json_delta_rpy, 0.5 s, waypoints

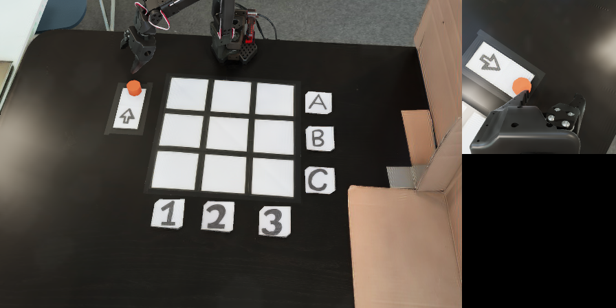R 100 -223 60, 19 -40 -89, -83 -55 7, 58. Camera 739 43 787, -51 -3 -86, -7 100 1

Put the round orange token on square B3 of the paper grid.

{"arm": {"position": {"x": 24.8, "y": 5.5, "z": -14.1}, "rotation": {"roll": 6.8, "pitch": -1.2, "yaw": -5.4}}}
